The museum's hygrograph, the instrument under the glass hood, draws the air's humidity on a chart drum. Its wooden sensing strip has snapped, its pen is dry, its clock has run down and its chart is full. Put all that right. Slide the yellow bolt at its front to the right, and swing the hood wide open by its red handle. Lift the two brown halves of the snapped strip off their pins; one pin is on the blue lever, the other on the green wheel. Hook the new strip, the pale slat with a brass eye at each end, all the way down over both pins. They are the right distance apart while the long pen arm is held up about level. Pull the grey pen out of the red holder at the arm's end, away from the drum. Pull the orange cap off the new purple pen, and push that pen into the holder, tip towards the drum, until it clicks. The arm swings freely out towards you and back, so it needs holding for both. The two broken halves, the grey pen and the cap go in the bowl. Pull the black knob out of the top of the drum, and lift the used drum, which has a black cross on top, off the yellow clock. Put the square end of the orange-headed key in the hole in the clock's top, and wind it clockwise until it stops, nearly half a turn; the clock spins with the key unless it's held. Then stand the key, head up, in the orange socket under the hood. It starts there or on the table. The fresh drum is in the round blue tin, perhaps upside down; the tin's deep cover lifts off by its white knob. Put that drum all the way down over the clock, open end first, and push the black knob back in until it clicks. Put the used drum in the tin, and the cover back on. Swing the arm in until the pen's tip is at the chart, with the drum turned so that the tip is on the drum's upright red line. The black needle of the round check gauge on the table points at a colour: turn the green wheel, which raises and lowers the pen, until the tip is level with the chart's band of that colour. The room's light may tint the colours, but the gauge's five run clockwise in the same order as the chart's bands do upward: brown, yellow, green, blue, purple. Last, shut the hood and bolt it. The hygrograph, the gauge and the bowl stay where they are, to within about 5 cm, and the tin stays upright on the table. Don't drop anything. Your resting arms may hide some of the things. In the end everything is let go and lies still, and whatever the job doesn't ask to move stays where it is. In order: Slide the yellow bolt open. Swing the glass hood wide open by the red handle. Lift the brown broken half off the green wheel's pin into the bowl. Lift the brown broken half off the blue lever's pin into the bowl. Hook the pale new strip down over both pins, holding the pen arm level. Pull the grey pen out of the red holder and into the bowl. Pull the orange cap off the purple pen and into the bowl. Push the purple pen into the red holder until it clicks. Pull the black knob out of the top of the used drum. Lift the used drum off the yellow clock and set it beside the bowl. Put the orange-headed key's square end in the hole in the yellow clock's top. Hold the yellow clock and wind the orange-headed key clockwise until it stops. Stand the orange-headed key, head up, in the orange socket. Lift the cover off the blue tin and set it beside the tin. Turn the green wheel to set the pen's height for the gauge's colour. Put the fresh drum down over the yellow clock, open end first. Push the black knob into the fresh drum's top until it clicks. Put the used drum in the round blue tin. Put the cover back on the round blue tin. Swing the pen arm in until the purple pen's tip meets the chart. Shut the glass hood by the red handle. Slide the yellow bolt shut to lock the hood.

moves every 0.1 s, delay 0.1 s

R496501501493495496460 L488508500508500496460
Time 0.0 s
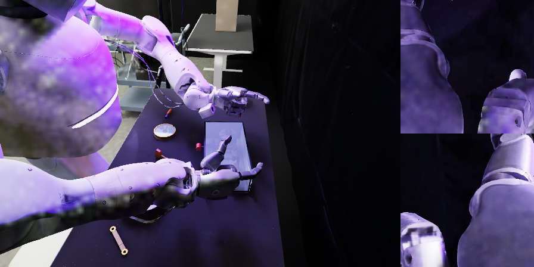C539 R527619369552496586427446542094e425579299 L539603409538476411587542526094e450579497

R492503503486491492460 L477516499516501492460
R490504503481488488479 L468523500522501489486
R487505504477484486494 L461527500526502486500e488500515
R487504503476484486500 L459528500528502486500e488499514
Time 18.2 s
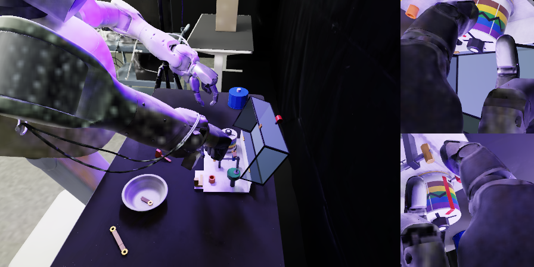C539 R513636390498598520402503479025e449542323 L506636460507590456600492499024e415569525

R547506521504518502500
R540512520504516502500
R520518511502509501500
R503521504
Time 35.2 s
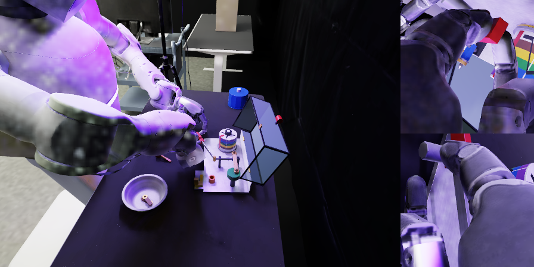C539 R496654419495543590495410543024e450567329 L497653431521574436595500531006e413591515

R502504511e505497516
R502502505e504494510
R501500502
hold
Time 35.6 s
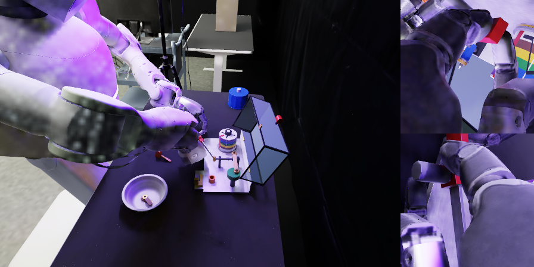C539 R496655422495543590495410543024e452568334 L497653431521574436595500531006e413591515

hold
R500500500500500500475
R500500500500500500475
R500500500500500500492
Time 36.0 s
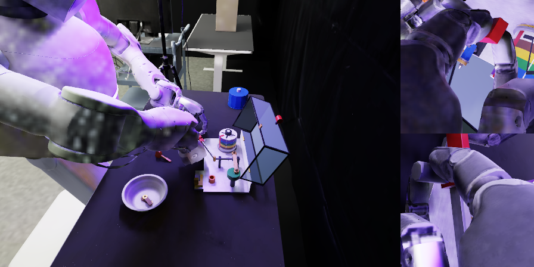C539 R496655422495543590495410543010e452568333 L497653431521574436595500531006e413591515

R500500500500500500492
R500500500500500500492
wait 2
R498500499
R495500497
R490500495
R486500493
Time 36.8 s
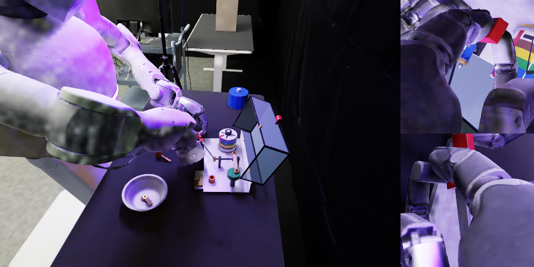C539 R494655421495543590495410543010e451567332 L497653431521574436595499531006e413591515

R485500492e500490492
R485500492e500490493
R493499496
hold
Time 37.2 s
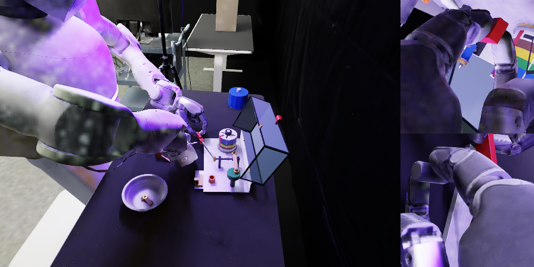C539 R488655418495543590495410543010e451564329 L497653432521574436595499531006e413591515

hold
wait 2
R496499492498493495492 L500500500500500500519
R491497484496485490492 L500500500500500500519
R489495477494478486492 L500488500500500500511
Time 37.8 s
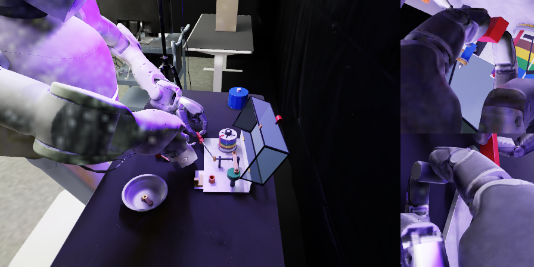C539 R486655415488546588483412544010e451560327 L497653431521574436595499531018e413589516

R487494474492474483492 L500476500
R486494473492473482492 L486480521508504501500
R486495473493473483492 L470488540516509502500
R486495472493474483492 L463500550521511502500
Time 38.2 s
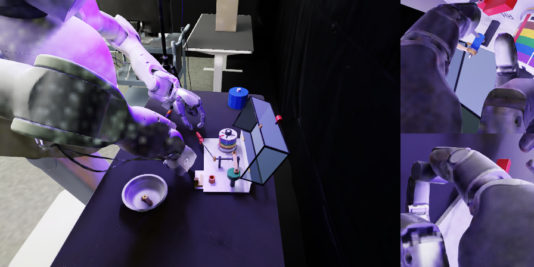C539 R480652403469562572443427538010e450549324 L491645440516581444597498524019e411577522

R486494473492473483492 L460508553522513502500
R486494473492473483492 L459513554522513503500
R486494473492473482492 L460515554522513502500
R486494473492473482492 L459514553521513502500
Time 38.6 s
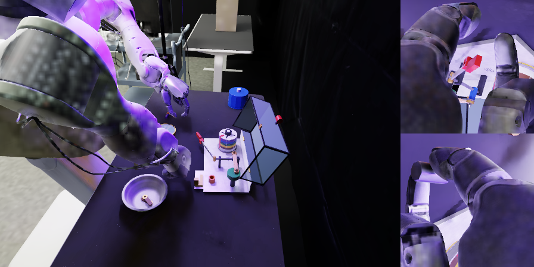C539 R474650391463579549415450515010e449538324 L473650463504596472600496503019e409554528

R486494473493473483492 L459514553521512503500
R486495473493474483492 L463513549520512502500
R486495473492474482492 L466512545518511502500
R486494473492473482492 L475509533513507502500
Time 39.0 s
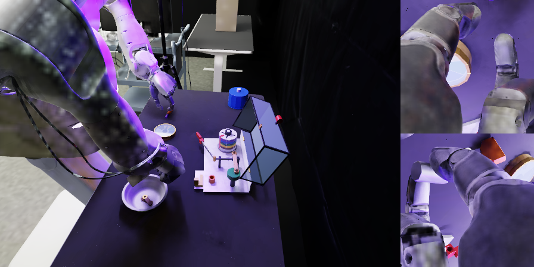C539 R468648379471592525405475481010e447527328 L456656484498600501599502484019e409540528

R486494473492473483492 L483505522509505501500
R485496474492473483492 L492503511505502500500
R486498474492473483492e499491511 L499501503
R488514478494478486492e505510503
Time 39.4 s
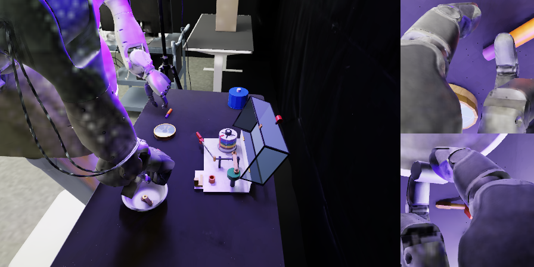C539 R462646367491599505417495444010e448522336 L452657490498600510598504480019e409536527

R491528483496484489492
R494528492497491495492
R498525498e505525483 Le495502501
R499514500e500514479 Le495502501
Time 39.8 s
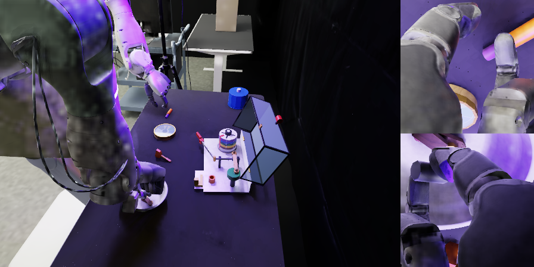C539 R460657363501600500427500432010e450529338 L452657490497599510598504481019e409536527

R499503499
hold
hold
hold
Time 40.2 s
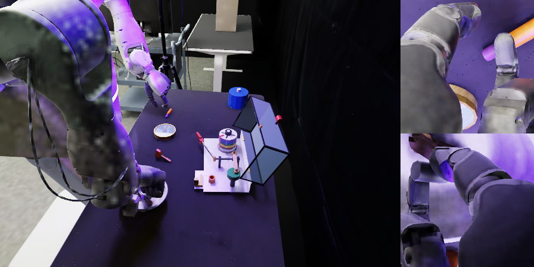C539 R460658363500600500426500432010e450531334 L452657490498599510598504480019e408537528

hold
hold
hold
R500500500500500500520 L510505487499499500500
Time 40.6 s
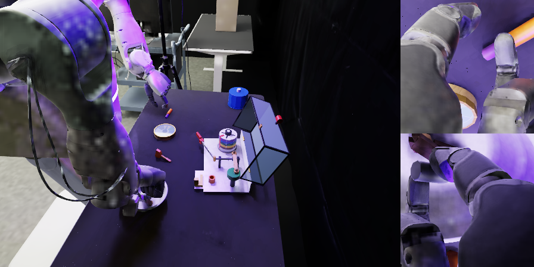C539 R460658363500600500426500432010e450531333 L452657490498600510598504480019e408539528

R500500500500500500520 L521511474499497500500
R500490500500500500513e491493478 L520514476
R500481500e485484472 L515515483499498500500
R502472500 L507508491
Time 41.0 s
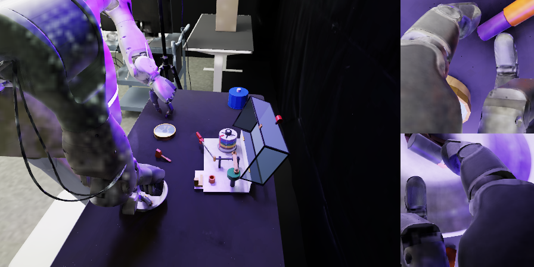C539 R459654363500600500426500433025e447528327 L460663481497600509599504484019e408548529

R501466500 L502501497
R501468499508514501500e474480468
R501471500516527502500e467494449
R501479500513523502500
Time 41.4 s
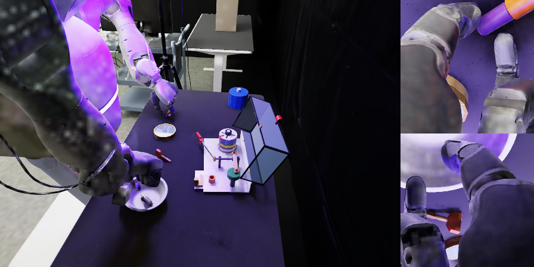C539 R459640363499599512414506449025e439520318 L460663480497600508599504484019e408551529

R501485500509515502500
R501492500505507501500e487502483
R501498500e493503490
hold
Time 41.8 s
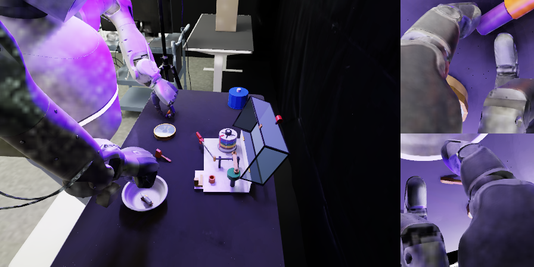C539 R460637363500598520408508462025e432520308 L460663480497600508599504484019e408551529

hold
hold
L500502501
L500503502501500499500
hold
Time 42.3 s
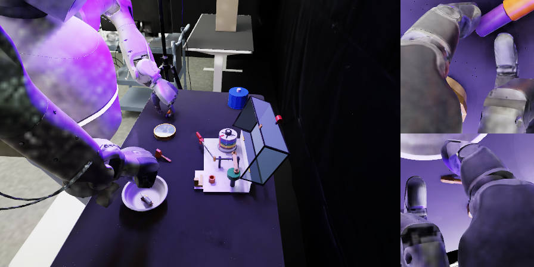C539 R460637363500598520408508462025e432520308 L460664481498600509599504484019e408552529

L500501500
L500502500
L500502500
L500502499
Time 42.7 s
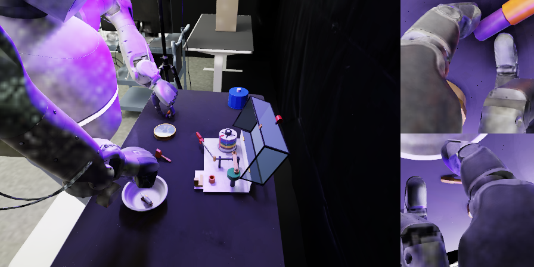C539 R460637363500598520408508462025e432520308 L460664481498600509599504484019e408553529

L500502500
L500502500
hold
hold
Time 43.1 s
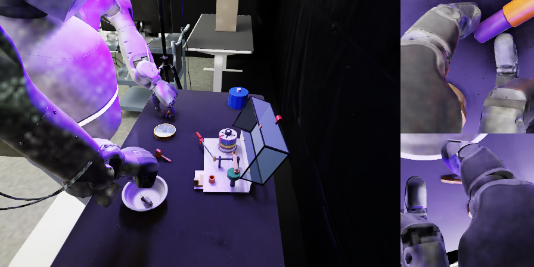C539 R460637363500598520408508462025e432520308 L460665480498600509599503484019e408553529

hold
hold
L500500501500500500479
L500500501500500500479
L500500500500500500493
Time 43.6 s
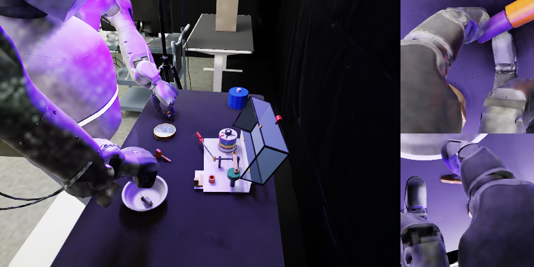C539 R460637363500598520408508462026e432520308 L460665481498600509599503484009e408553529

L500500500500500500493
L500500500500500500493
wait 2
L500488500
L500475500
L501483501
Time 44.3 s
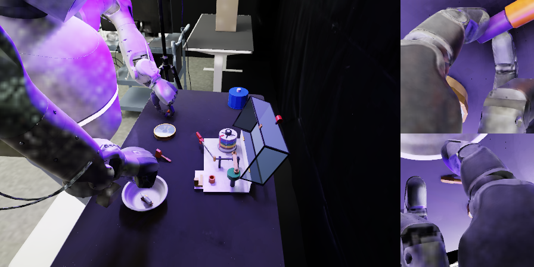C539 R460637363500598520408508462026e432520308 L460660480498600509599504484009e408550529

L501496501
hold
hold
R507499507507505502500 L511494487496498503493
R515498514515510505500 L521488475492496506493
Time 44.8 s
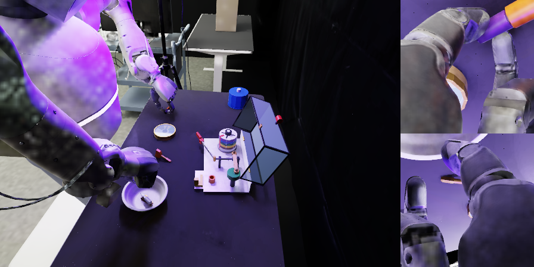C539 R461636364499597524407508465026e431523305 L462658478496600507599505485009e408550529

R522498520521514508500 L532481463488495507493
R526498524525517510500e490544471 L539477454485494509493
R526498524527517510500e490548475 L540476451484493509493
R526497523527518509500 L541476451484493509493
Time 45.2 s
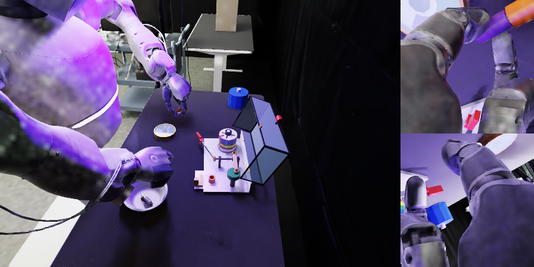C539 R472635374496581558401502490026e429538297 L477649461483597485599516493009e412562526

R525497524526518510500 L541476451485494509493
R525498524526517510500 L540476450484494509493
R526499525526517509500 L540475451484493510493
R526499525526517510500 L540475451485493510493
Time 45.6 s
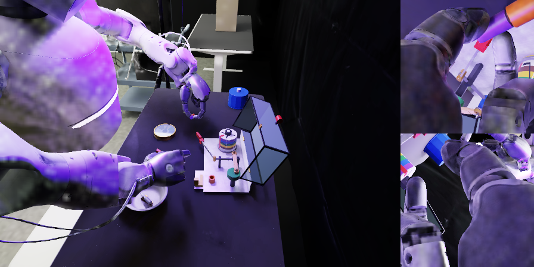C539 R483634385506552585402486515026e429558296 L495638440472588461596529498009e422580517

R525498525526517510500 L540475450484493509493
R525498525526517510500e496550513 L538475449483493509493e537516463
R525499526527517510500e493553517 L527475450484494510493e530509468
R524499526527517510500 L517475452485494509493
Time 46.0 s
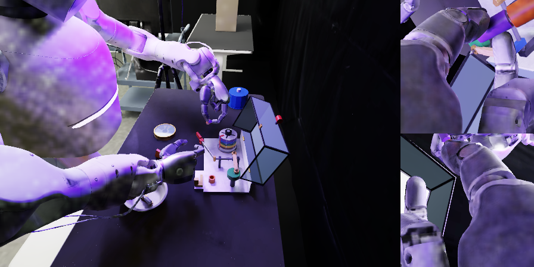C539 R495633396525516595412462529026e428578302 L511627419466570437590543500009e435590503

R523499525525516509500 L505482464488495507494
R522498523523515509500 L498487476492496505494
R516499518517511507500e488537525 L498494488496498503494
R511500513512507504500e485531520 L499499497e504493504
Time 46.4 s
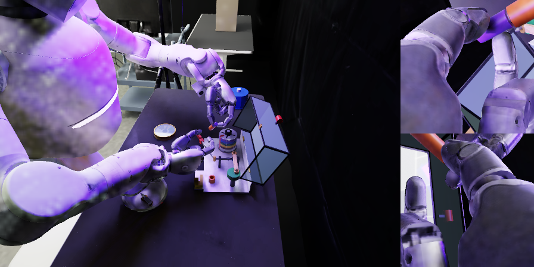C539 R504631406545490589425442531026e426594312 L512621407465559427587550499009e439593497

R505502506506503503500 Le503492505
R500500502
hold
hold
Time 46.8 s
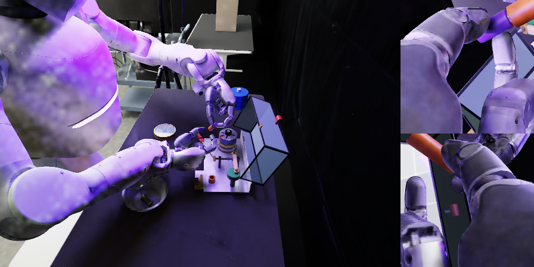C539 R506632407547486587427438530026e424600316 L512622407465559427587550499009e440591498

hold
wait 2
R507500510498501499500
R514499520496502498500
R510497519498501498500
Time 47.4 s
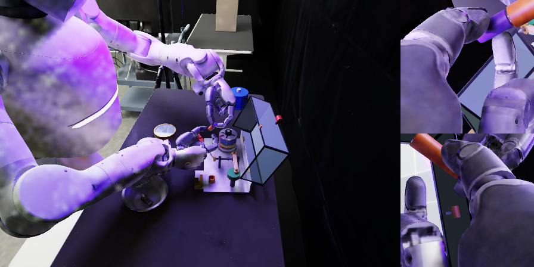C539 R509632411549488586427440533026e425601318 L512622407465559427587550499009e440592498

R506498512e498509512
R503499505e495508506
hold
hold
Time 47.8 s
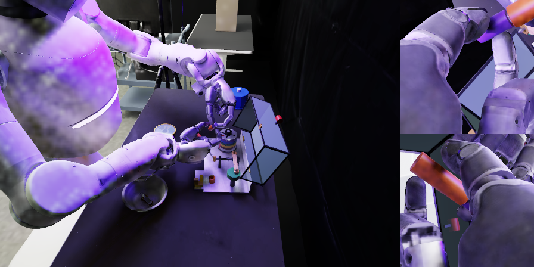C539 R510631414549488586426441533026e426602323 L512622407465559427587550499009e440591498

hold
R500500500500499500473
R500500500500499500473
R500501500499500500491
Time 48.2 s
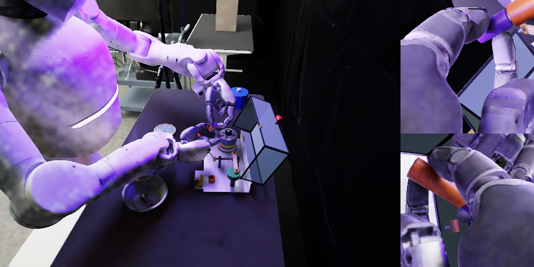C539 R510631414548488587426441533011e426602322 L512622407465559427587550499009e440591498

R500501500499500500491
R500500500500500500491
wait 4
R499504503 L501496497
R498508506 L502493494
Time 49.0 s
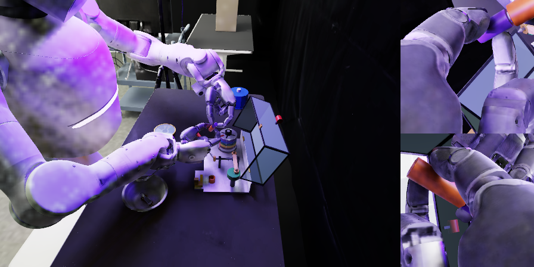C539 R510631415548488587426442533011e426603323 L512622407465559427587550500009e441591497

R497510507 L502489491
R498507507 L502491492
R498503505e492509506 L501496496e506492501
R499500502e492507503 Le504493503
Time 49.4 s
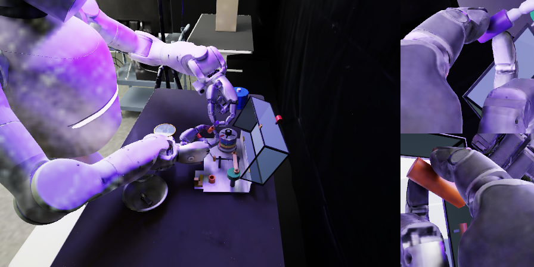C539 R509635417548488587426441533011e425605326 L513618404465558427587550498009e442591496

hold
hold
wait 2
R493496494494495496491
R487494487488489493491
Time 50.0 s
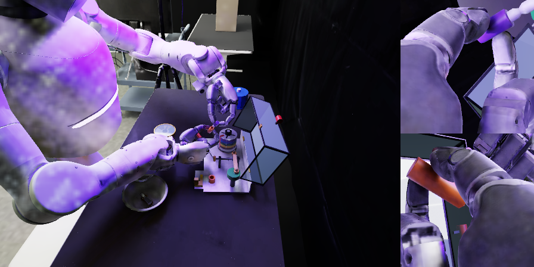C539 R508634416545490589424444532011e424603322 L513618404465559427587550498009e442589497

R483496479483485490491 L494509503503506491494
R479497476479482487491 L487517506505512483494
R479500474478481486491 L480523509506516478494e490491519
R479503475479481487491e498470471 L477527510507519474494e489489521
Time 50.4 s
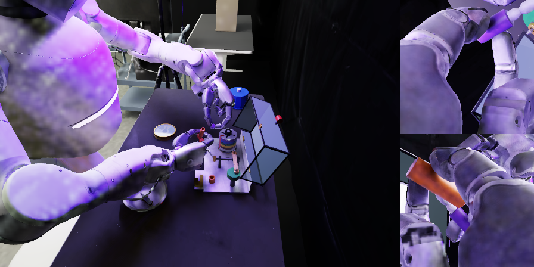C539 R499633407520512597408469523011e426591309 L508625406469571436595529486009e440588501

R479505475479481487491e496472475 L477528511507520473494
R478506475478481487491 L476528511507520473494
R479506475478481487491 L476528511507519473494
R479507475479481487491 L476528511507519473494
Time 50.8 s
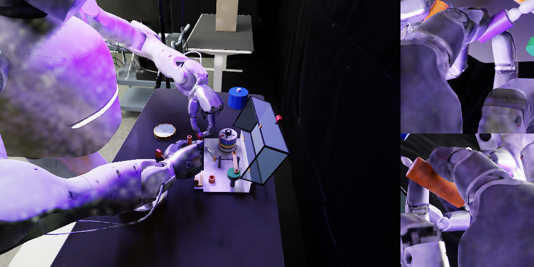C539 R489636397496542591400493500011e425578299 L498637411487587453591492459009e434585508

R478507475479481487491 L476528511508520473494
R478506476479480487491 L476528511508520473494
R479507476479481487491 L477527510507519475494
R479507476479481486491 L478526510506518476494
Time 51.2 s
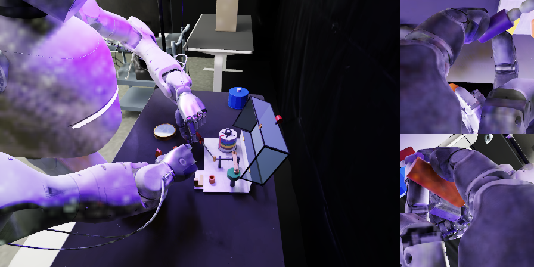C539 R479639386484571569405508469011e424567293 L488649416512593464565465432009e431583512

R479507476479481486491 L491517509504512483494e503491504
R479506476479481487491 L504510509502506492494e515484500
R478506476479481487491 L507503506501502496494
R478507476479481487491 L503499502
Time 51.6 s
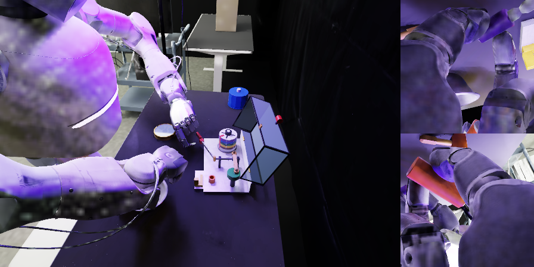C539 R469643375485592537422512439011e421558290 L487655419523591466549459423009e432580513

R478510477479481487491
R479512477479481487491
R484523482484486490491 Le508492499
R489535488489490493491 Le509491499
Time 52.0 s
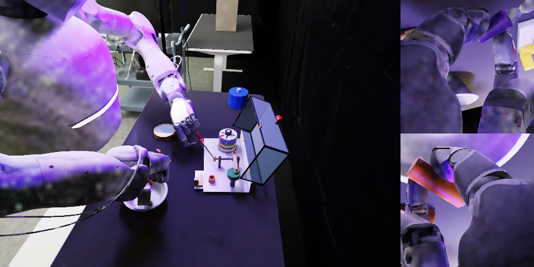C539 R461650366498600505442503418011e420554289 L487655419523591466549459423009e432579513

R493531495494495497491
R498523500
R499512500
R500500500 L500500500
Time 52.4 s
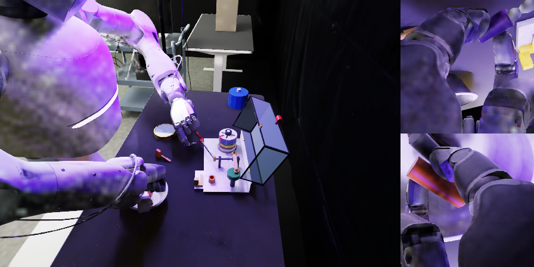C539 R459658365501600501446501416011e423556291 L487654419524591466549459423009e434577513

R500500500500500500491 L500500500
R500496500
R500495500
hold
